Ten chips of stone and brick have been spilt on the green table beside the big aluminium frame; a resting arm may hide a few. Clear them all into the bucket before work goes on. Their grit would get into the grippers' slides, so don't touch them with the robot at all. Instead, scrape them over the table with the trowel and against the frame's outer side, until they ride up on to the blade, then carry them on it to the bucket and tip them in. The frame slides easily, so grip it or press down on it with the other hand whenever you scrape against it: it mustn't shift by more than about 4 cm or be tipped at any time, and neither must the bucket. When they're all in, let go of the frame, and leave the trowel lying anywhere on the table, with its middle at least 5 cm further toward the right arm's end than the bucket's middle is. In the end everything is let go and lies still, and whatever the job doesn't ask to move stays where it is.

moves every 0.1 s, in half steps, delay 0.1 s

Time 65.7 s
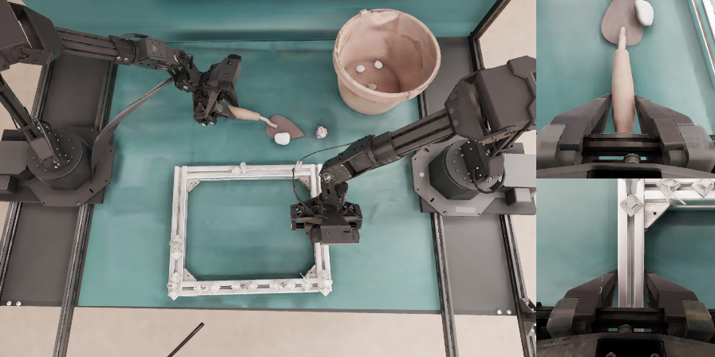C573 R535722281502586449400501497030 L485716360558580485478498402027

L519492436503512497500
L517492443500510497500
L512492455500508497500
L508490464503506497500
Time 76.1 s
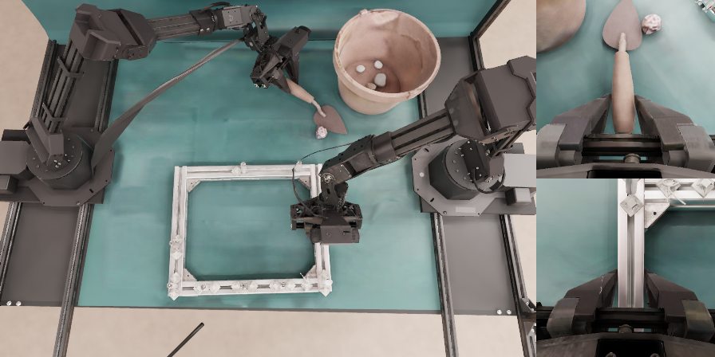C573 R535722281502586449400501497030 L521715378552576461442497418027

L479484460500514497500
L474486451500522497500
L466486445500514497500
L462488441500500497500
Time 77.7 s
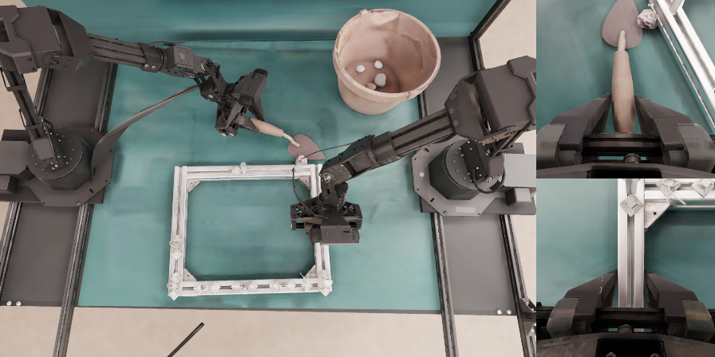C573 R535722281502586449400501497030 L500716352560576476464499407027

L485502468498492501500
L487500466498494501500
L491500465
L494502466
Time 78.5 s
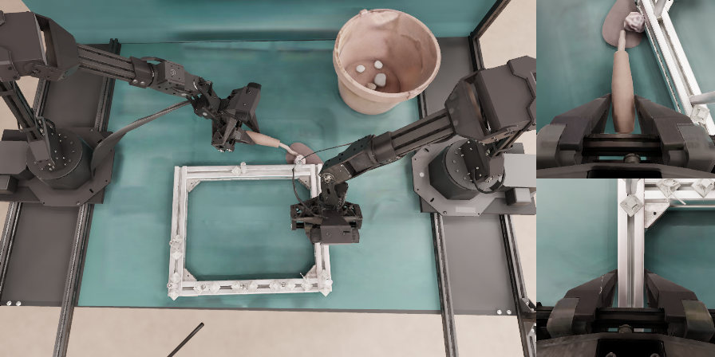C573 R535722281502586449400501497030 L498716344562576481472499404026

L498502494487506501490
L497504503479506500490
L500490518470504499490
L506474532466500498490
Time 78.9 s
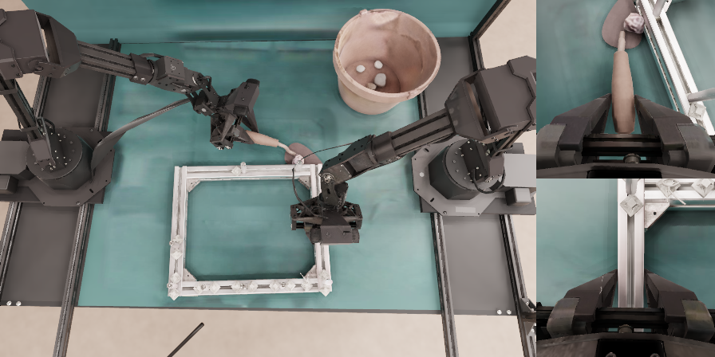C573 R535722281502586449400501497030 L497716345562574473471489405027

L508448543473500497490
L508434554482500497490
L505440549492500497490
L506444540
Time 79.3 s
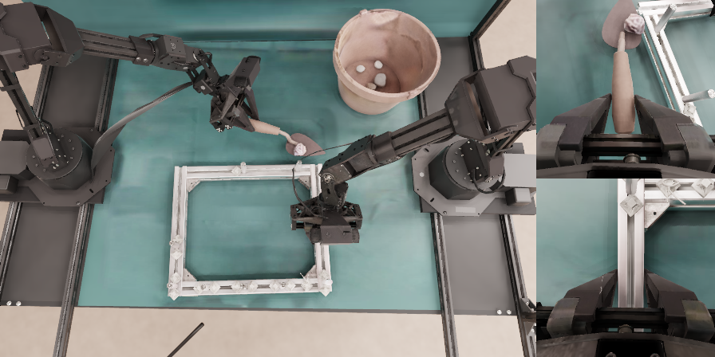C573 R535722281502586449400501497030 L497708352562569463472476407027

L505462524
L507474515
L505482509
L505482509
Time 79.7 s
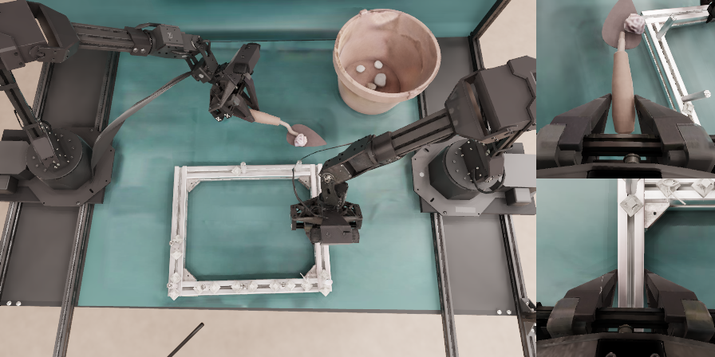C573 R535722281502586449400501497030 L497705354562569463471476407027

L505484509
L505486509
L504488507
L502492506
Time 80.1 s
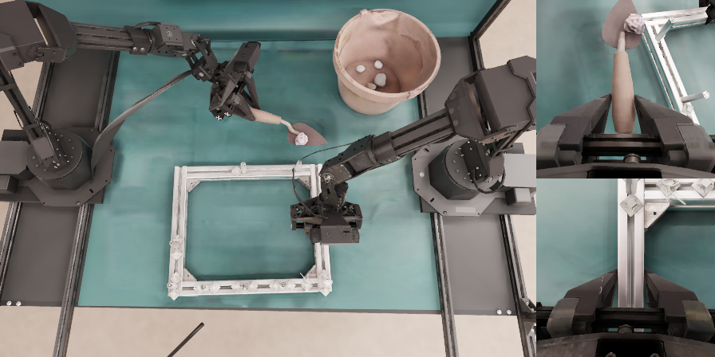C573 R535722281502586449400501497030 L498704354563568463471477407027

L501496504
hold
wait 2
L501488502
L503474503501498502490
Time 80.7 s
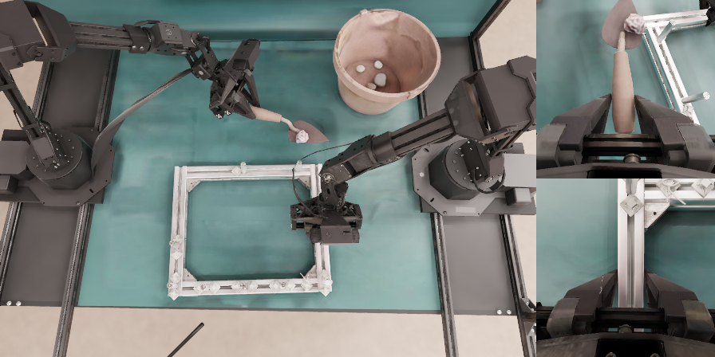C573 R535722281502586449400501497030 L498703355563568463471477407027

L509442513505496503490
L513418521508494503490
L519390528513494502490
L524376537514494501490
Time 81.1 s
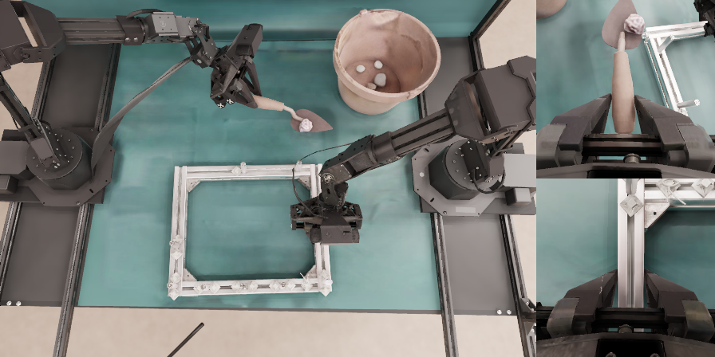C573 R535722281502586449400501497030 L499692358563570468476478405027

L537380552516494500490
L545394561517494498490
L563422575523496499490
L573454587527496503490
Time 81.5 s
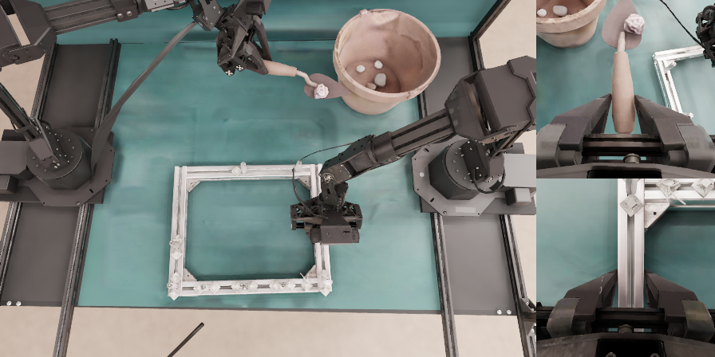C573 R535722281502586449400501497030 L507668369565573478480489403027

L584478594529494506490
L588484596531494505490
L583492584535502504490
L577492571538508501490
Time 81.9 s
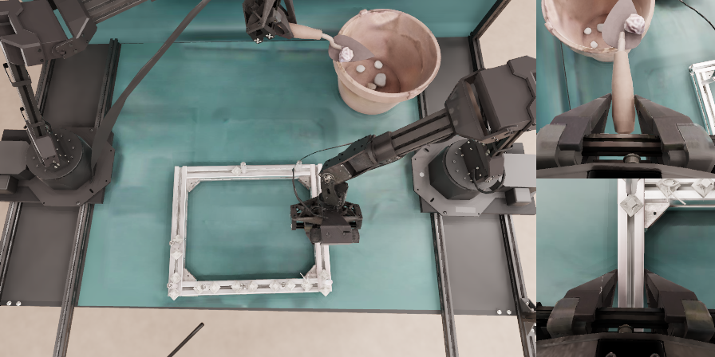C573 R535722281502586449400501497030 L519664384564577493483504402027

L565502550540516500490
L553506533541524499490
L545510522543530497490
L541512517543532497490
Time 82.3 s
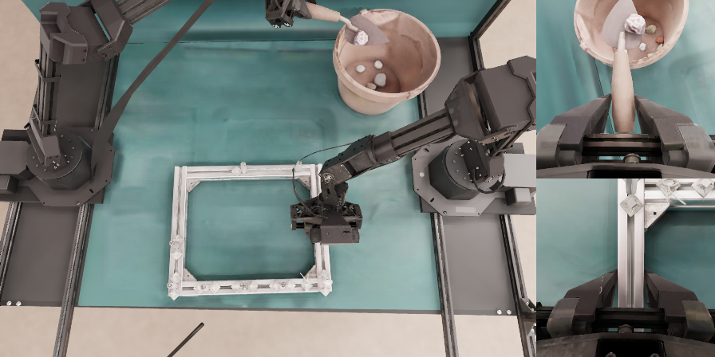C573 R535722281502586449400501497030 L528663394563577505473527408027

L539512517543532497490
L540512516543532497490
L537512515543532497490
L537512515543532497490
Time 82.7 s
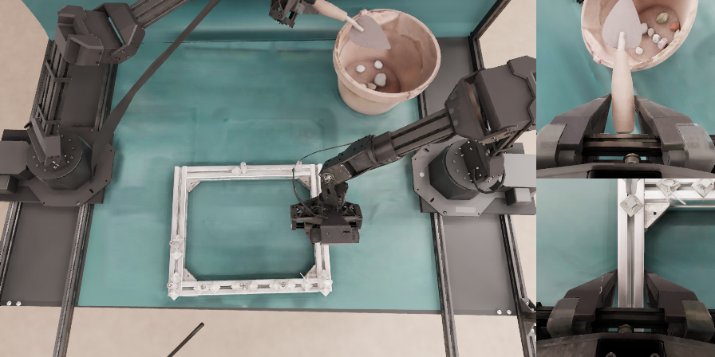C573 R535722281502586449400501497030 L533664398565575511456549425027

L533514511537528497490
L529514506533522495490
L519506497523512493490
L508510491515506495490
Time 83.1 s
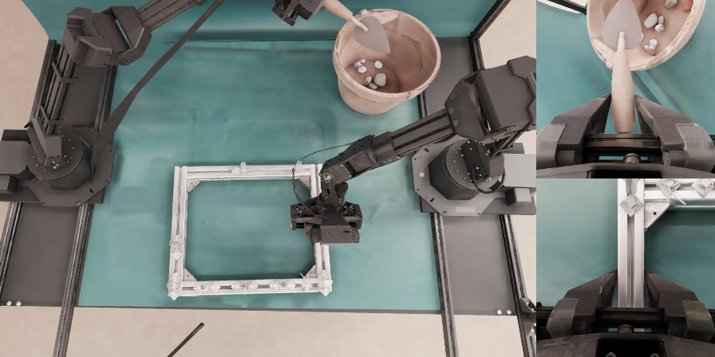C573 R535722281502586449400501497030 L537666402568571517446564445027

L490476479499496493490
L475444474488488492490
L468424469477480491490
L462424472472478492490
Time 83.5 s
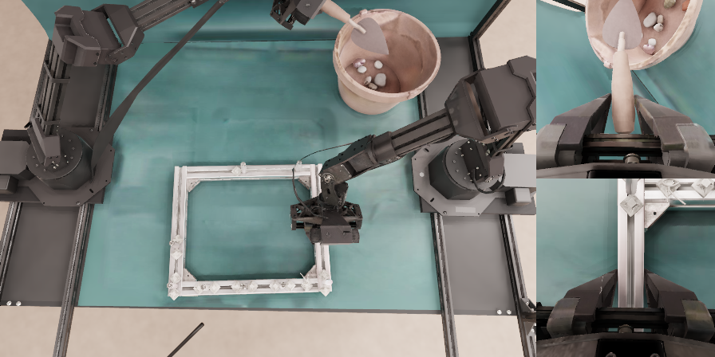C573 R535722281502586449400501497030 L534665400568571517449563442027

L471440475476484494490
L479456481485490495490
L488478492492494497490
L493482498
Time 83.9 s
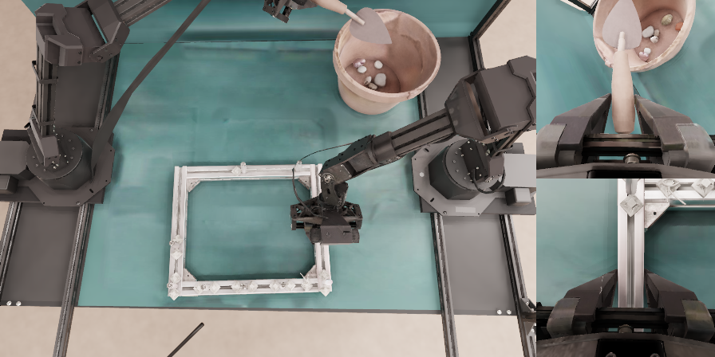C573 R535722281502586449400501497030 L530656396569571514456556430027

L496490498
L497490500
L497490500
L497490500
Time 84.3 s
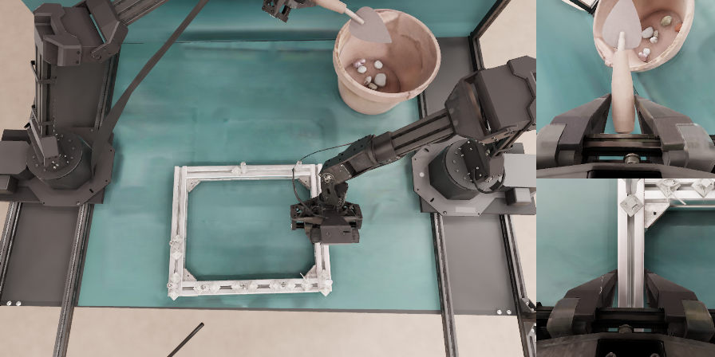C573 R535722281502586449400501497030 L530656396569571514457556429026

L498492504
L500496500
hold
hold
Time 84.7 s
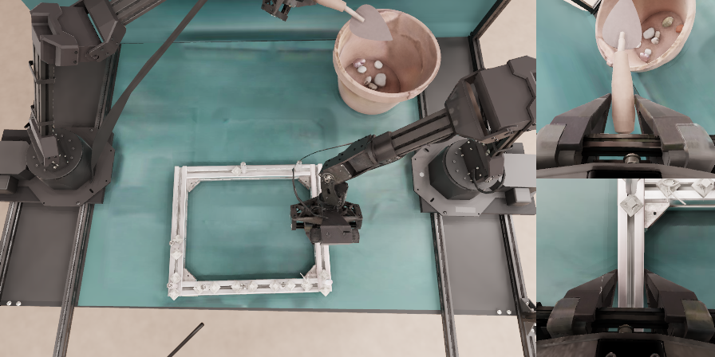C573 R535722281502586449400501497030 L530655396569571515458556429027

hold
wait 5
R500500500500500500527 L485506489494498502490
R499500498500500500527 L472510477489496502490
R502502499500498500522 L442524452476494505490
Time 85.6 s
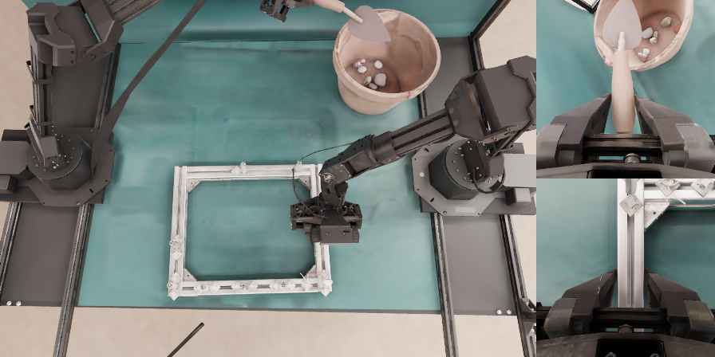C573 R534722282502586449400501498042 L528655395569571514458554427027

R502500493500496500505 L418538433465492509490
R503494492 L401548419458490510490
R503490492 L394552415455488510490
R502476493 L405566418457486508490
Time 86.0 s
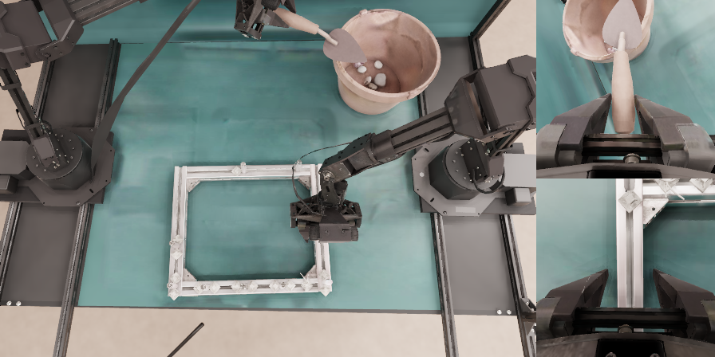C573 R535722282503586449400502498055 L513660383565576502461536415026

R498464494 L416582419458484507490
R496452493 L441610426463480503490
R493444495500500503500 L461632431466478500490
R490436504500506503500 L474644433469476498490
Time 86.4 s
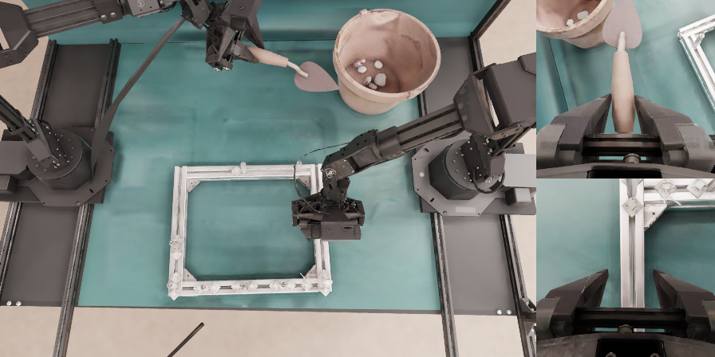C573 R535716282503586449400503499055 L499673370565575492472515405026

R488430513500510503500 L477648430470478497490
R482428529498516501500 L481642429473478497490
R476424542498524501500 L479636433473478497490
R472436553498530501500 L480630440473482500490
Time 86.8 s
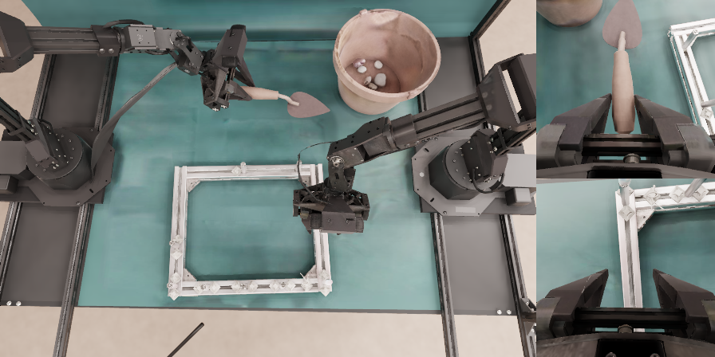C573 R534706285500586449400504507055 L495693360572569491487502401026

R471446555498534501500 L483622446474486501490
R469464559498536501500 L486606459478490496490
R469472562498538501500 L489596469481494490490
R467480563498540501500 L493584477482498489490
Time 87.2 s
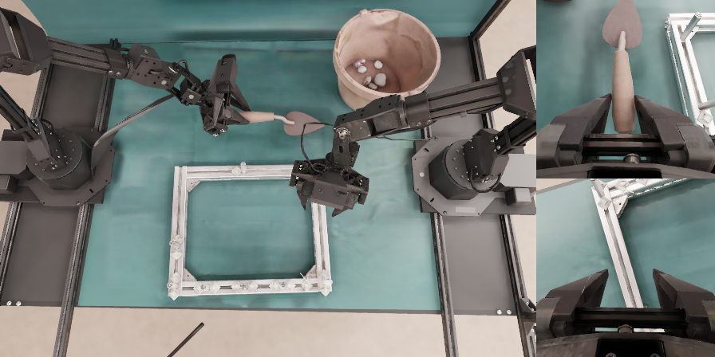C573 R530698297489586449405506531055 L493710354577563491494493400026

R469486564497542500500 L493576485484498488490
R469488564499540498500 L492562491488500492505
R470488566499542498500 L492552491490500498500
R470488566499540498500 L492540488493502501519
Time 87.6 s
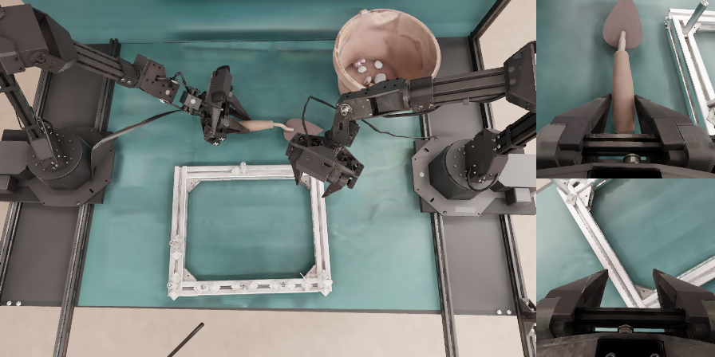C573 R525696308478586453417508555055 L493717354582557489495488401027

R468486567498540501500 L493536485495504504519
R466484567500540503500 L493530485495506504513
R464482568500542503500 L490526485497506505500
R463482570501542502500 L488508486497506505500
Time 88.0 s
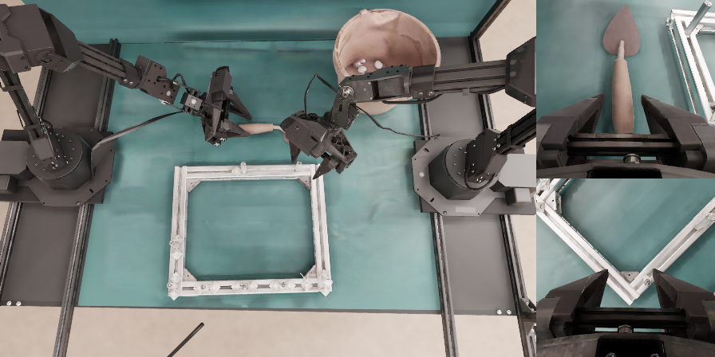C573 R522696318469586458432510572055 L493717353582556489496487401045

R464482568501540502500 L487490485497506505500
R458488568500540500500 L469464492498504504500
R454496566500540500500 L452452494498506504500
R447508564500540500500 L425450505497506505500
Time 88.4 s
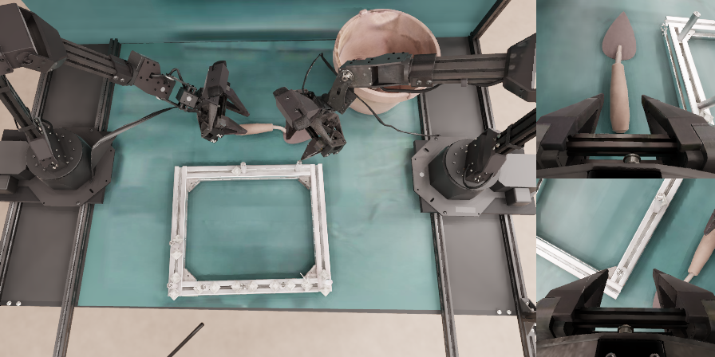C573 R517694329461586467453512587055 L491710353582556489496486401045

R440514565500540500500 L406456510497506505500
R436520564500540500500 L386470522497506505500
R433522566502540499500 L373484528497506505500
R436522561503536500500 L370494531494506505500
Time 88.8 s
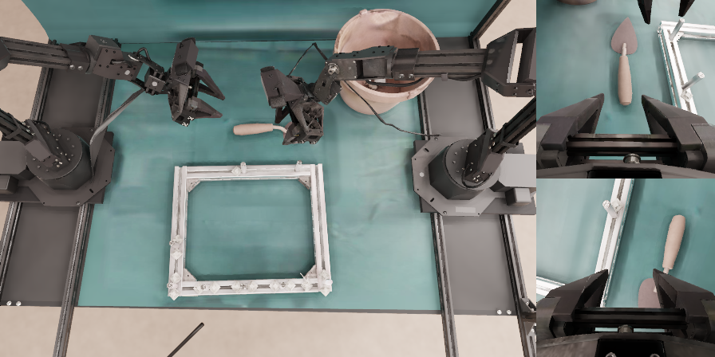C573 R508697340456587477477514596055 L475698359582556489497486401045

R439524558503534500500 L374494532493506504500
R445526550503524503500 L404502520493506504500
R453530543503516503500 L431508507491508505500
R464528531503508503500 L467518489488508505500
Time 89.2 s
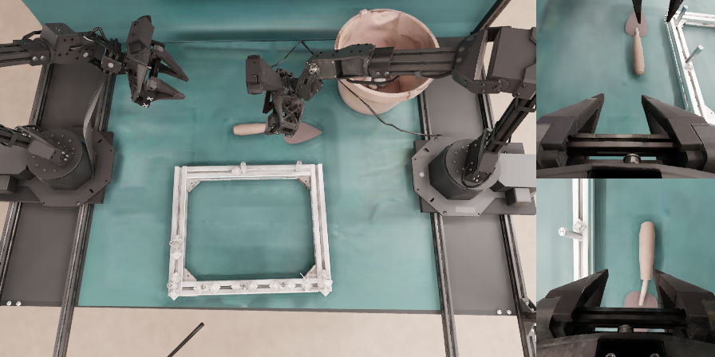C573 R499704349454588486497514599055 L454693367582556491498487401045

R470528523503504503500 L485520486490508504500
R476516518 L495522485490506504500
R479508513 L497524484490506504500
R484500509 L497522487490504504500
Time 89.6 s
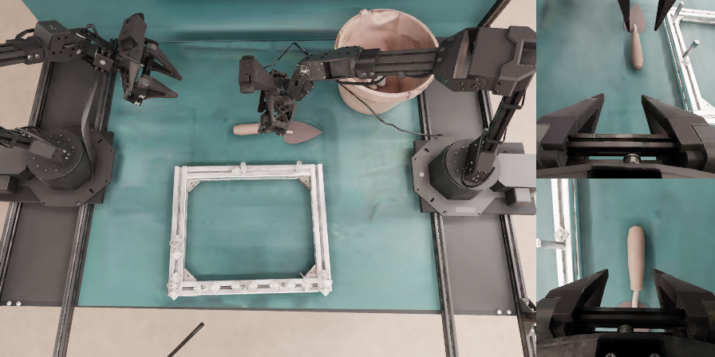C573 R497708351454588487500514599055 L453693367582556489497486401045

R487494506504500505500 L497524487490504504500
R487492506504498505500 L499520490493504504500
R488492505 L499512496
R488492505 L499508496
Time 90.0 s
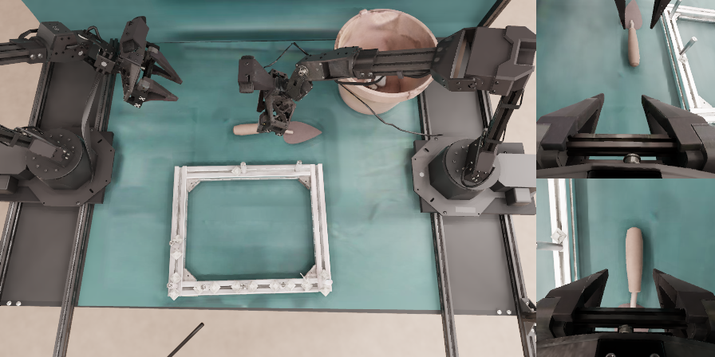C573 R497709352454588488500514599055 L453695365581557486496482402045

R488492505
R491494505
R494498502
hold
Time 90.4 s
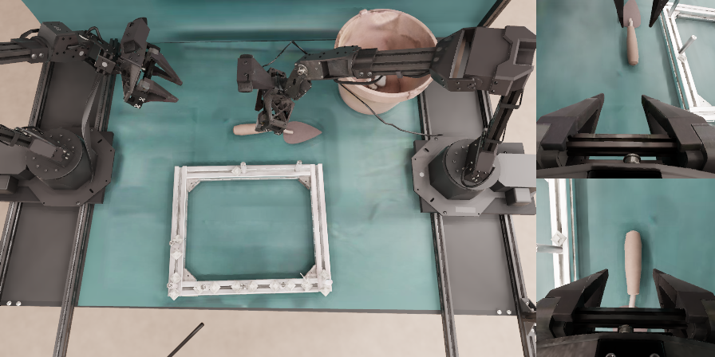C573 R495708352452587488499513599055 L453696365581557486495482402045

hold
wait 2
R502506499500500500495
R503514500500500500495
R507532496500500500493
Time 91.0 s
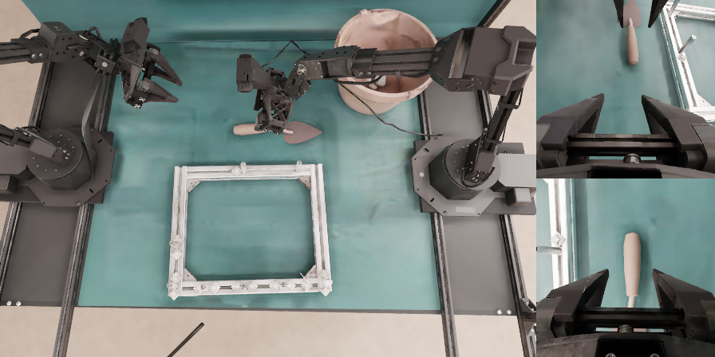C573 R495708353452587488498512599053 L453696365581557485495482402045

R510548494
R515558493497500497494
R516560491
R513550494497500497494
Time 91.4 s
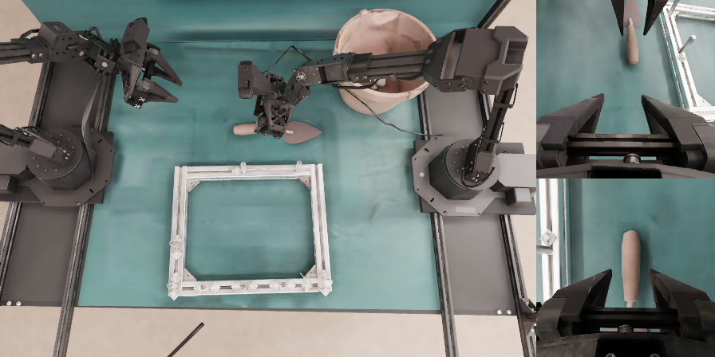C573 R495714353451586489497512599045 L453696365581557485495482402045

R513546497
R511532498
R513526497
R513518494
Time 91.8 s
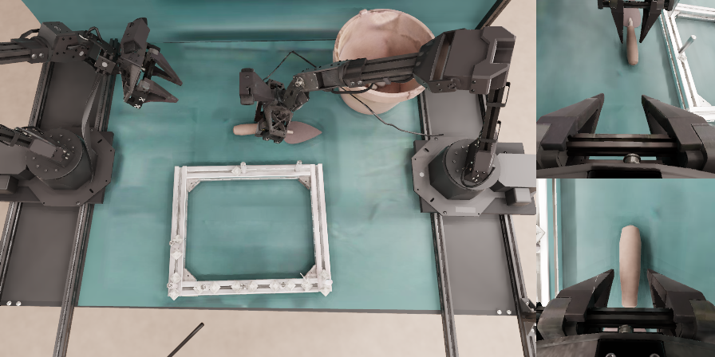C573 R495720352451586488497512599041 L453696365581557485495482402045

R512514495
R513512494497500497460
R512512495497500497460
R512510495497500497474
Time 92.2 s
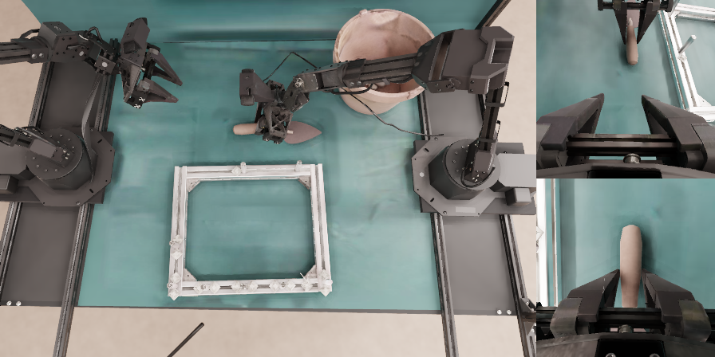C573 R495721352450586488497512599026 L453696365581557485495482402045

R512510495497500497475
R510510496499500496475
R509508498499500496475
R512502495
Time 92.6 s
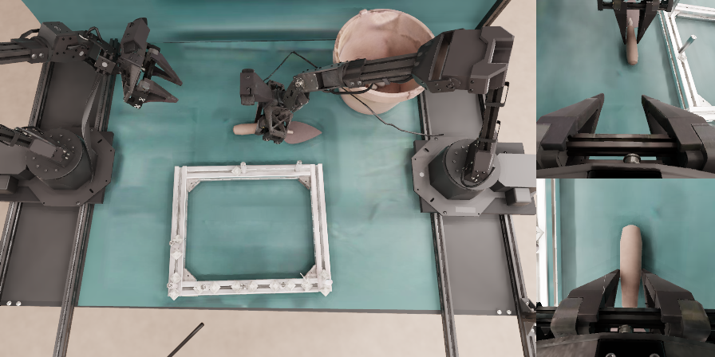C573 R495721352450586488497512599026 L453696365581557485495482402045

R513494497
R510472494
R509452492
R511420480500490500490
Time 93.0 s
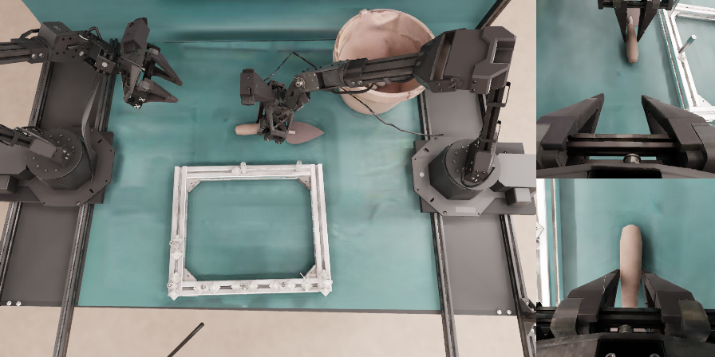C573 R497720352454588487498514599026 L453696365581557485495482402045

R512396468501484504490
R523392441501472504490
R532394421501464504490
R544420395501454504490
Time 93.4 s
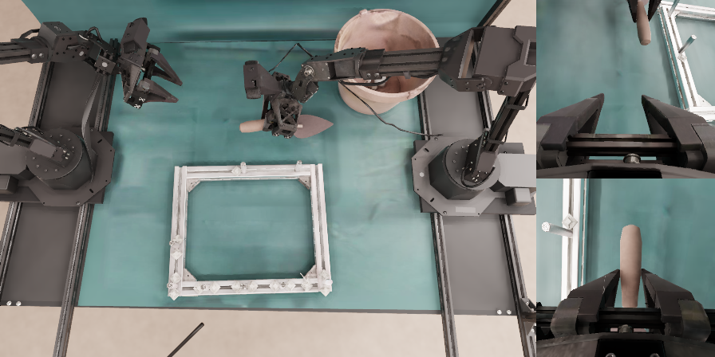C573 R501706347455588483488514598026 L453696365581557485495482402045

R555442381500448503490
R563464377498446501490
R567472376498446501490
R571482372498446501490
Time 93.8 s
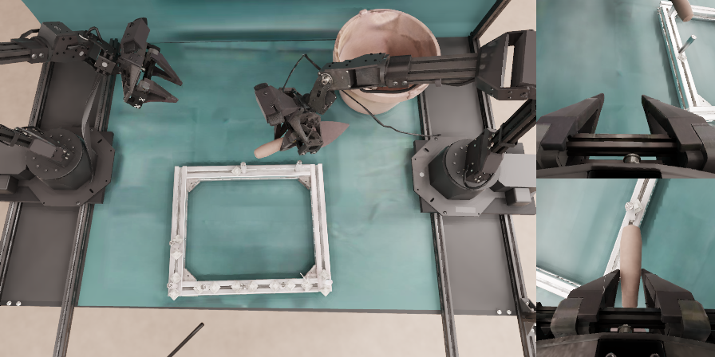C573 R510698329462588470459513590026 L453696365581557485495482402045

R576484373498446501490
R588490376497446500490
R598494378497444500490
R610500383497444500490
